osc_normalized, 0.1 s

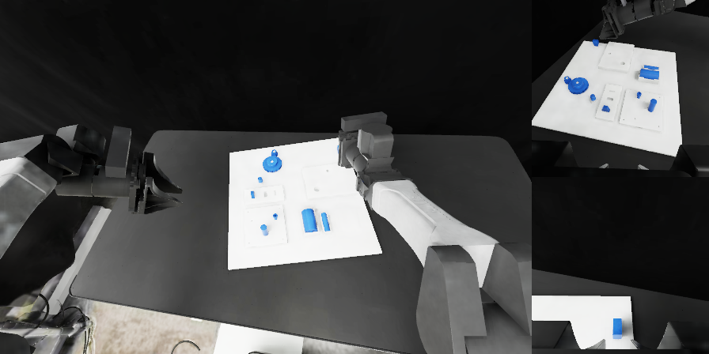R 634 -150 59, 90 19 -40, 21 -98 0, 26. L 389 243 177, 30 -78 -56, -93 -37 2, 31. Camera 188 -39 598, 53 17 -83, 13 -98 -12

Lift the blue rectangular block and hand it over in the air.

[0.018, 0.003, -0.028, 0.002, -0.005, -0.003, 0.29, 0.000, 0.000, 0.000, 0.000, 0.000, 0.000, 0.13]
